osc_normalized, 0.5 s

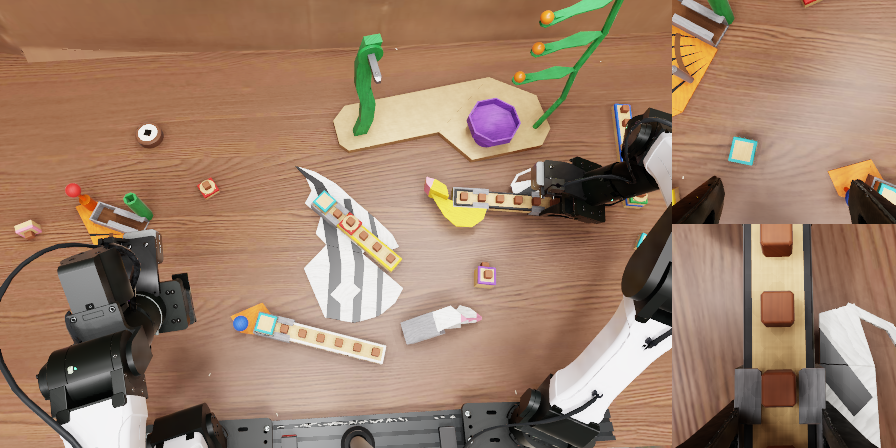R 366 -349 57, 13 43 -89, 99 -16 6, 38. L 216 285 188, 51 4 -86, 9 -100 1, 62. Camera 44 46 888, 34 -2 -94, -6 -100 0

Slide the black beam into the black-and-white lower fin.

[0.001, 0.002, -0.062, -0.002, -0.004, 0.000, 1.00, -0.005, 0.006, -0.017, -0.019, 0.001, 0.029, -0.28]
